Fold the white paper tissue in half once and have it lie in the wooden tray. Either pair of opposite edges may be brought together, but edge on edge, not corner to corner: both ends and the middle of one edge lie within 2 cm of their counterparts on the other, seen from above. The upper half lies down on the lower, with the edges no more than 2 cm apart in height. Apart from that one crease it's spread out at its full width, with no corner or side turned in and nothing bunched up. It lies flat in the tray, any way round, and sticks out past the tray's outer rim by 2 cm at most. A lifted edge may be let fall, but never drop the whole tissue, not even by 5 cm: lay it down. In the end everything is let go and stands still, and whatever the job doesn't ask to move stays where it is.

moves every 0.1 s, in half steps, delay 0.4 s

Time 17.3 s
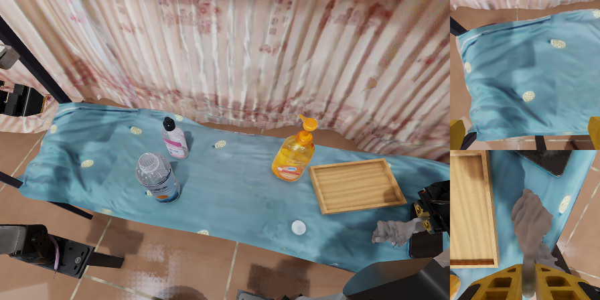C560 R604625278513599502514500401008 L385601337510588546597501477094

hold
hold
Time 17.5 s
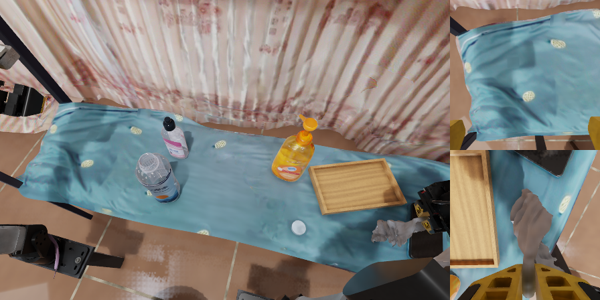C560 R604625278513599502514500401008 L385601337510588546597501477094

hold
hold
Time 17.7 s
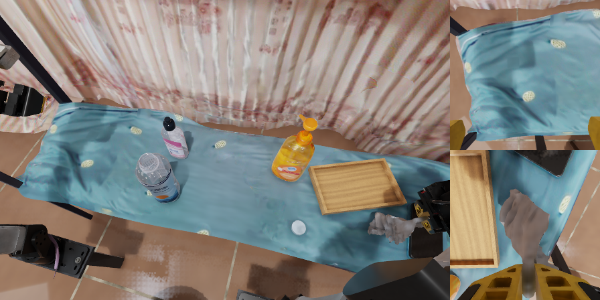C560 R604625278513599502514500401008 L385601337510588546597501477094

hold
hold
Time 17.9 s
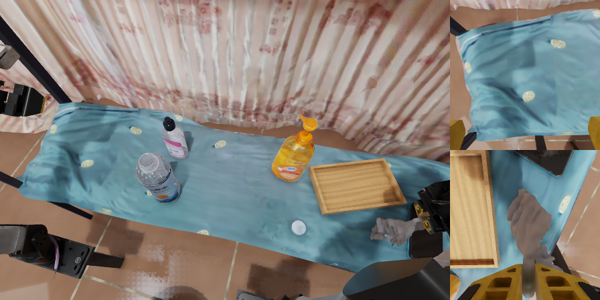C560 R604625278513599502514500401008 L385601337510588546597501477094

hold
hold
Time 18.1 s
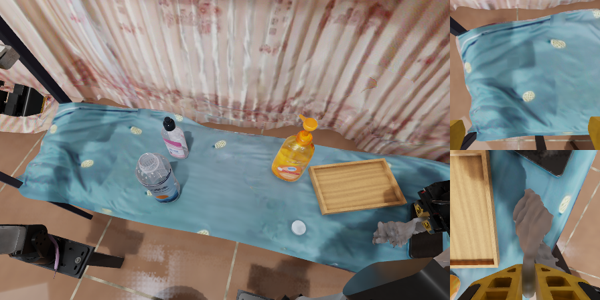C560 R604625278513599502514500401008 L385601337510588546597501477094

hold
hold
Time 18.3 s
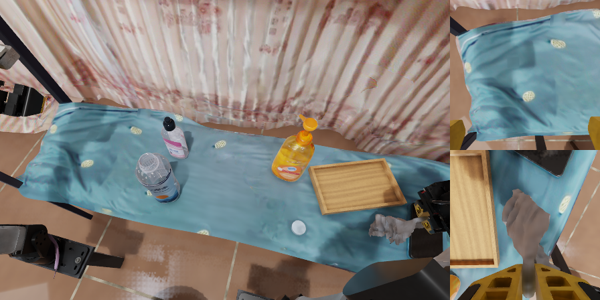C560 R604625278513599502514500401008 L385601337510588546597501477094

hold
hold
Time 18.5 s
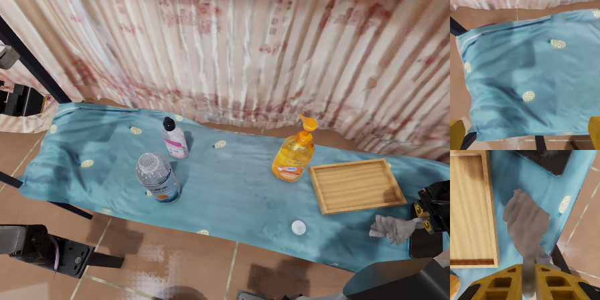C560 R604625278513599502514500401008 L385601337510588546597501477094

hold
hold
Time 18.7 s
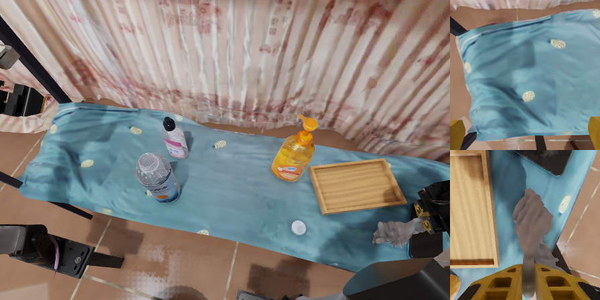C560 R604625278513599502514500401008 L385601337510588546597501477094

hold
hold
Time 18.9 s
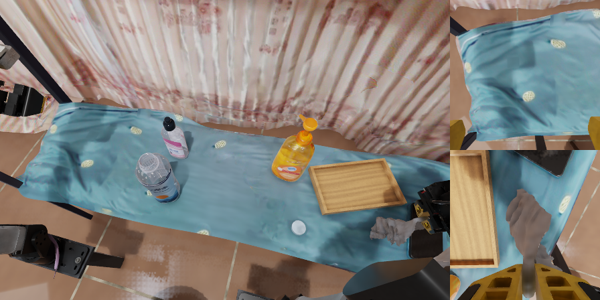C560 R604625278513599502514500401008 L385601337510588546597501477094

hold
hold
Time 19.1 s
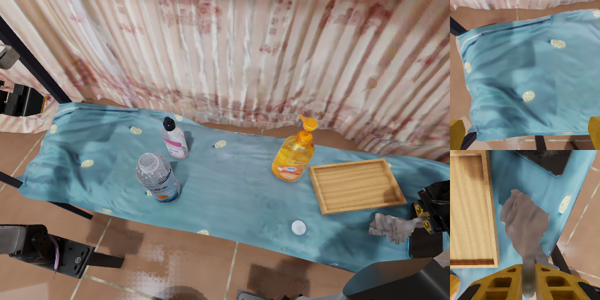C560 R604625278513599502514500401008 L385601337510588546597501477094

hold
hold
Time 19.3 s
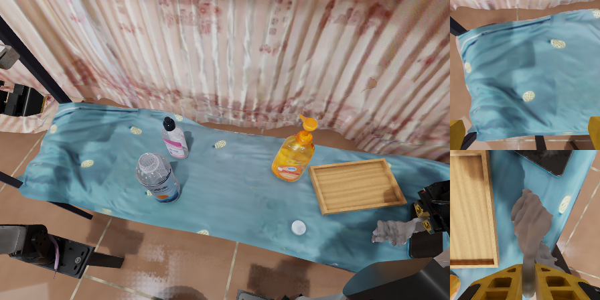C560 R604625278513599502514500401008 L385601337510588546597501477094

hold
hold
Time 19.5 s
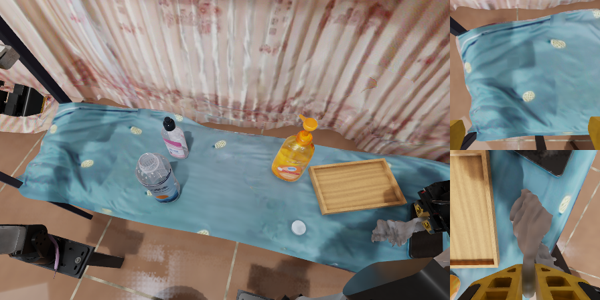C560 R604625278513599502514500401008 L385601337510588546597501477094

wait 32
R499514523
R500526546
R500538569
R499542586
R501528565
R501518565
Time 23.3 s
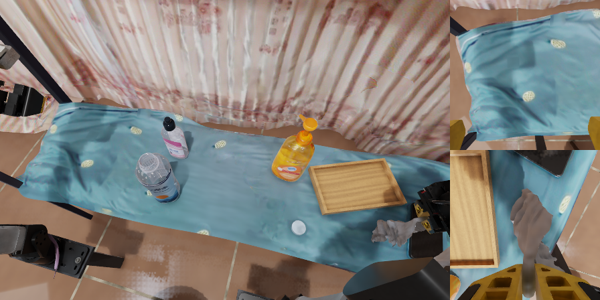C560 R604625279513599502513500401008 L385601337510588546597501477094

R500512567501506496492
R496518581
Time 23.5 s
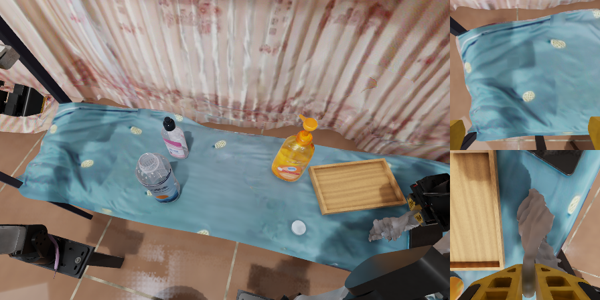C560 R603629284511599501515499401008 L385601337510588546597501477094

R487530586
R482538579
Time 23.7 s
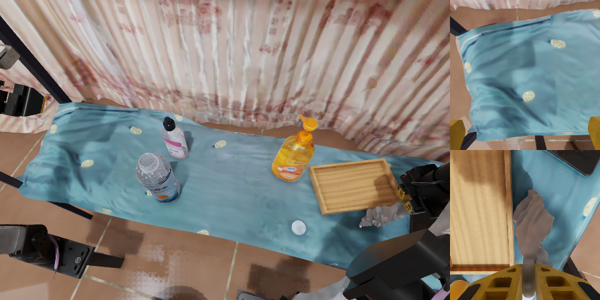C560 R603632290511599501515500401008 L385601337510588546597501477094

R486538576
R487532573500504500492
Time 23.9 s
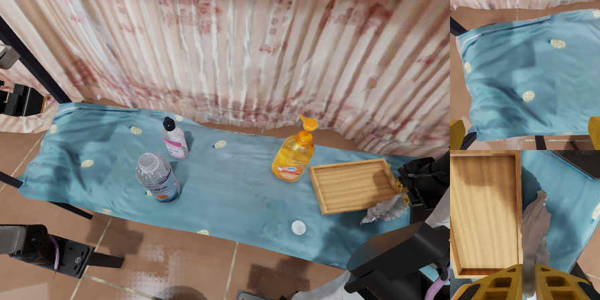C560 R604632296513599502515501401008 L385601337510588546597501477094

R488528575503504501492
R485522574504504501492
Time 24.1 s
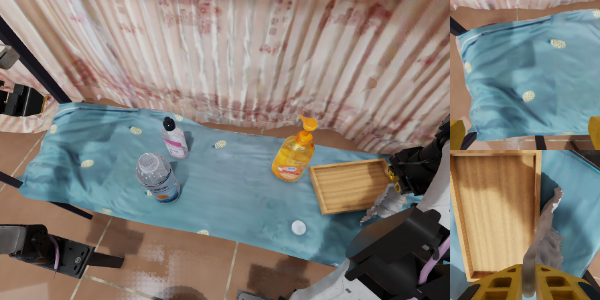C560 R603634303513599503515501401008 L385601337510588546597501477094

R482520577505504503492
R478524572504504505492
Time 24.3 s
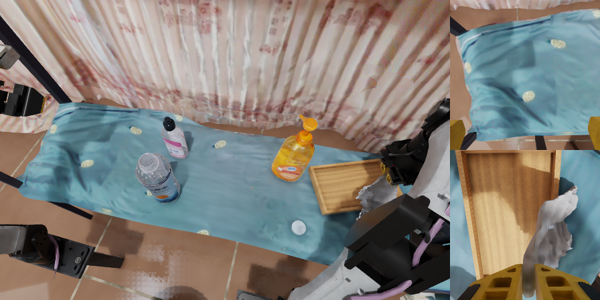C560 R602637310513599503515501401008 L385601337510588546597501477094

R476526566504502505492
R480532517495502506492
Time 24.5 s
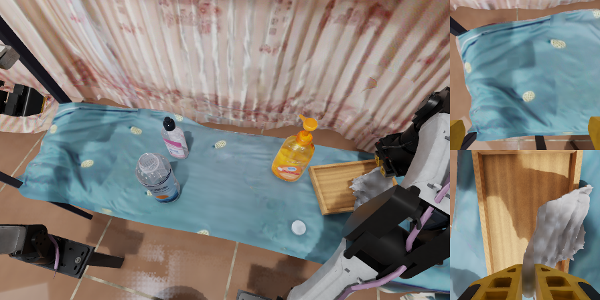C560 R602639316513599504515502401008 L385601337510588546597501477094

R487532471489502505492
R494532439487502504492
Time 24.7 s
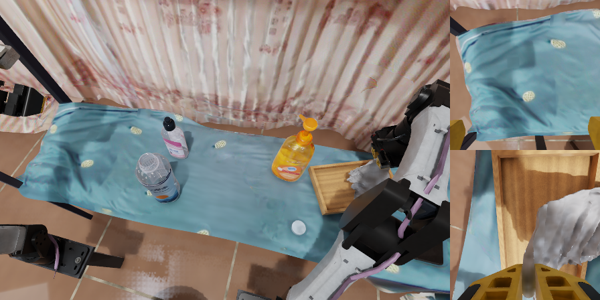C560 R602640323514599506514504401008 L385601337510588546597501477094

R504514432491502499492
R515494435501502491492
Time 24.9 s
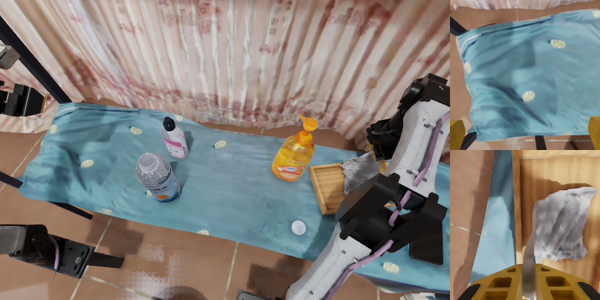C560 R601642328514599508514506401008 L385601337510588546597501477094

R525492438509500487492
R522504443509498489492
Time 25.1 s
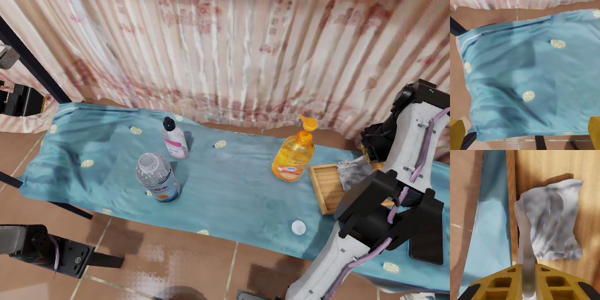C560 R599648326510599502514501401008 L385601337510588546597501477094

R521516452507496489492
R518510476508496491492
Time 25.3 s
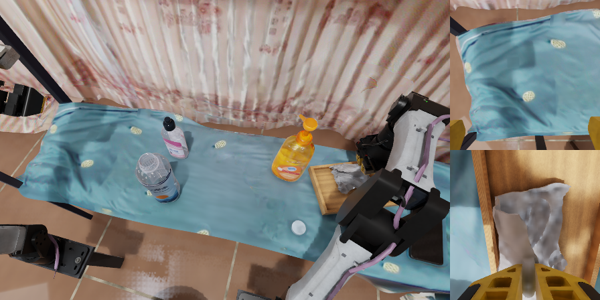C560 R598652320507600497513496401008 L385601337510588546597501477094

R514512483506496492492
R512510486508496491492
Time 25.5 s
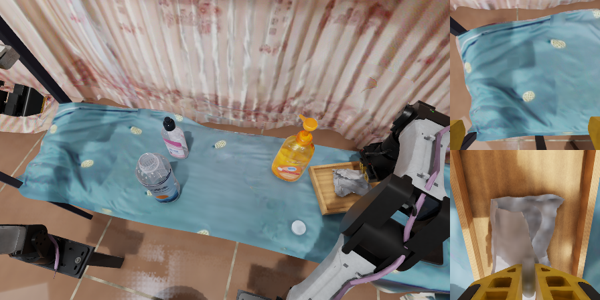C560 R599653313508600497512496401008 L385601337510588546597501477094

R508510479506496492492
R508506479504498492492
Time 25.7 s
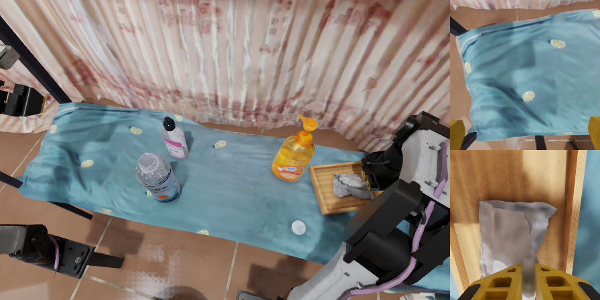C560 R600655309509600498512497401008 L385601337510588546597501477094

R509500487506498492492
R508498491506498492492
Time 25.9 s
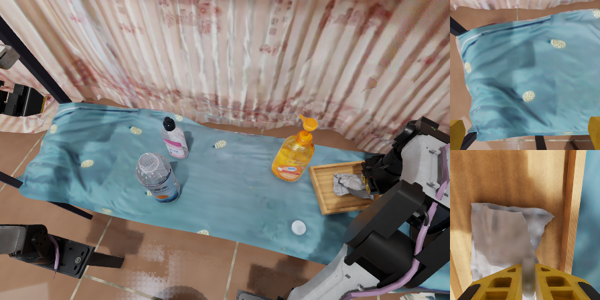C560 R600658308509600498512497401008 L385601337510588546597501477094

R504494492505498494492
R506494492505498494492
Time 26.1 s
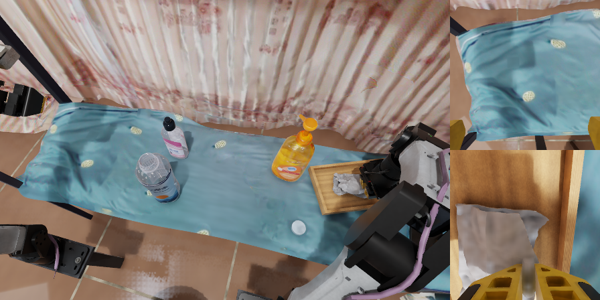C560 R600661306509600498513497401008 L385601337510588546597501477094

R504494492505498494492
R501500489
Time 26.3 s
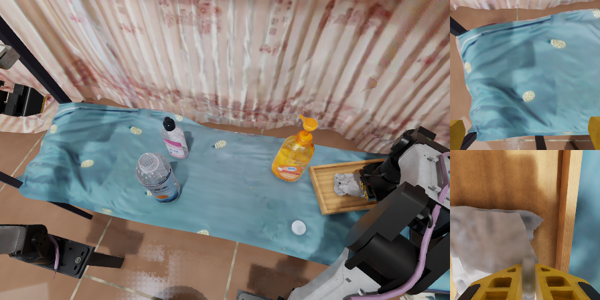C560 R601662305510600499513498401008 L385601337510588546597501477094

R501500489
R502492493
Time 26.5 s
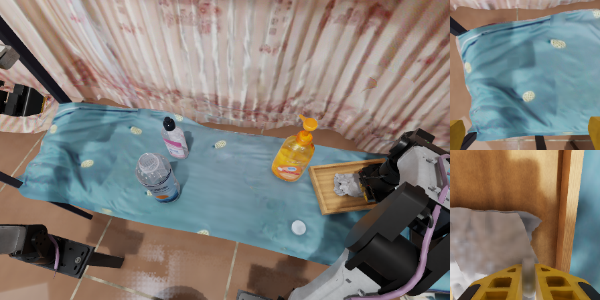C560 R601663305510599499513498401008 L385601337510588546597501477094

R503486495
R503482495
